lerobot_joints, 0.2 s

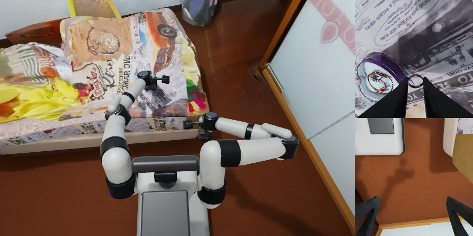R joints -53 73 -74 -142 -6 59 -58, 294 -180 118, -4 0 -100, 100 -2 -4, 89. L joints -57 7 -52 -45 -20 22 -64, 612 94 78, 14 -9 -99, -99 0 -14, 20. Camera -156 -25 1171, 45 -2 -89, -3 -100 0
{"right_j1.pos": -53.2, "right_j2.pos": 73.1, "right_j3.pos": -74.5, "right_j4.pos": -141.8, "right_j5.pos": -5.9, "right_j6.pos": 59.1, "right_j7.pos": -58.3, "right_grip.pos": 99, "left_j1.pos": -57.3, "left_j2.pos": 6.8, "left_j3.pos": -52.0, "left_j4.pos": -45.2, "left_j5.pos": -19.7, "left_j6.pos": 21.9, "left_j7.pos": -63.8, "left_grip.pos": 22}

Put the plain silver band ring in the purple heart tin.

{"right_j1.pos": -53.2, "right_j2.pos": 73.1, "right_j3.pos": -74.5, "right_j4.pos": -141.8, "right_j5.pos": -5.9, "right_j6.pos": 59.1, "right_j7.pos": -58.3, "right_grip.pos": 100, "left_j1.pos": -56.6, "left_j2.pos": 8.5, "left_j3.pos": -53.8, "left_j4.pos": -48.1, "left_j5.pos": -20.1, "left_j6.pos": 24.3, "left_j7.pos": -53.9, "left_grip.pos": 16}
